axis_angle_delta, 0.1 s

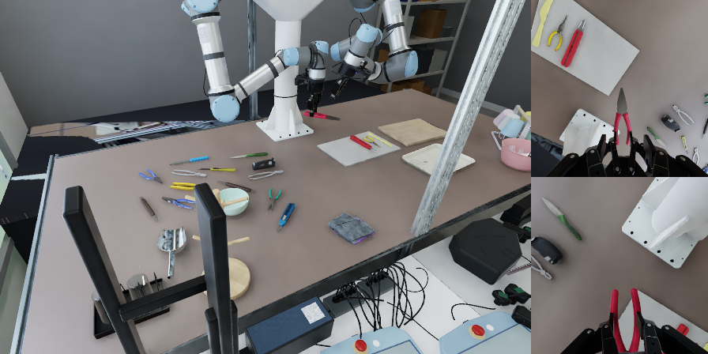R 296 -17 214, 0 0 -100, -56 83 0, 38. L 370 36 308, -28 -19 -94, 56 -83 0, 60. Camera 1445 -870 789, -74 38 -56, 45 89 0

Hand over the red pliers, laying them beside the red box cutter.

right position: 1.8 1.1 6.3; rotation: -0.18 -0.60 0.78 0.8; gripper: 0.1
left position: 0.0 0.0 0.0; gripper: 6.0
